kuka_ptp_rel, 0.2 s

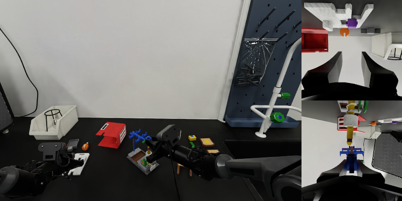R joints 23 117 -66 -39 -43 25, 467 -15 157, 67 73 -12, -74 67 -6, 20. L joints 2 110 -44 -6 -35 3, 471 337 71, 94 7 -34, -8 100 -1, 32. Camera -1 -16 531, 92 0 -39, 0 -100 0

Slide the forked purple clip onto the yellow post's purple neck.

R: PTP_REL {A1 -0.15, A2 0.07, A3 -0.04, A4 -0.33, A5 -0.13, A6 -0.05}
R: GRIP(0.0)
L: PTP_REL {A1 0.20, A2 0.12, A3 -0.02, A4 0.35, A5 -0.02, A6 -0.20}
L: GRIP(31.4)
